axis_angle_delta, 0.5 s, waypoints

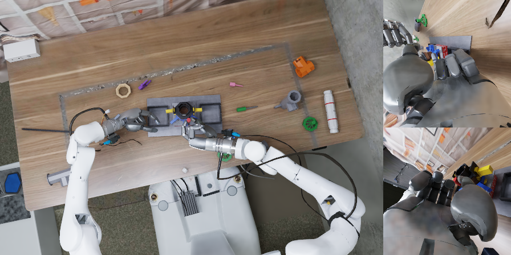R 519 -17 148, 95 26 -14, 26 -96 -8, 13, tips -43 -148 235, -43 -169 235, -11 -127 172, 11 -127 167, 23 -134 139. L 524 114 124, -63 -69 -36, 67 -25 -70, 36, tips -74 142 220, -73 189 222, -32 148 127, -13 151 125, 2 166 111. Camera 290 20 1384, 16 -3 -99, -21 -98 0

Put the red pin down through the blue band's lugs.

right position: 0.2 1.6 -1.3; rotation: -0.26 -0.48 0.84 7.0; gripper: 0.0
left position: 0.0 0.0 0.0; rotation: 0.63 -0.70 0.33 0.1; gripper: 3.7; thumb: 0.0 0.1 0.0; index: 0.0 0.0 0.0; ring: 0.0 0.0 0.0
